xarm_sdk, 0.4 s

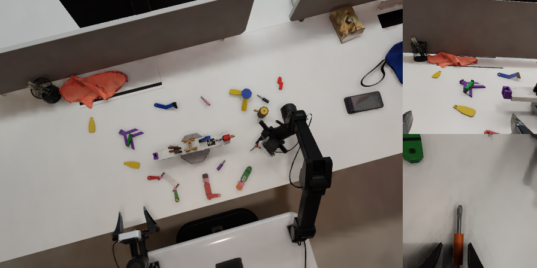R 384 -259 17, -13 67 -74, 86 45 26, 24. L 247 292 174, 100 -5 -2, -4 -100 5, 88. Camera 277 27 1353, 16 -4 -99, -26 -97 0
right.set_servo_cartesian([383.7, -259.2, 16.6, 160.7, -38.8, 129.9])
right.set_gripper_position(228)
left.set_servo_cartesian([247.4, 292.1, 173.7, 113.6, -86.6, 63.8])
left.set_gripper_position(850)

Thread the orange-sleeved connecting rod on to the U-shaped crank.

right.set_servo_cartesian([384.3, -258.8, 17.1, 160.0, -38.7, 130.3])
right.set_gripper_position(0)
left.set_servo_cartesian([247.4, 292.3, 173.9, 113.3, -86.7, 64.2])
